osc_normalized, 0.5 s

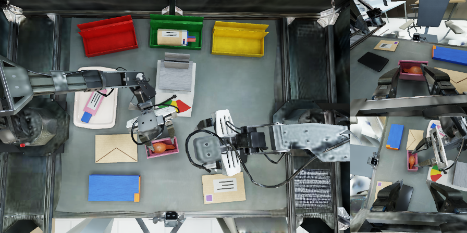R -45 -80 176, -11 56 -82, 98 18 -1, 65. L -55 28 89, -85 -29 -45, -31 95 -2, 60. Camera -10 -1 705, 7 -2 -100, 0 -100 2

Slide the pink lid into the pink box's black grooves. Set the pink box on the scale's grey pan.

[0.000, 0.000, 0.000, 0.000, 0.000, 0.000, -0.98, 0.145, 0.333, 0.098, 0.003, -0.324, -0.199, -0.64]
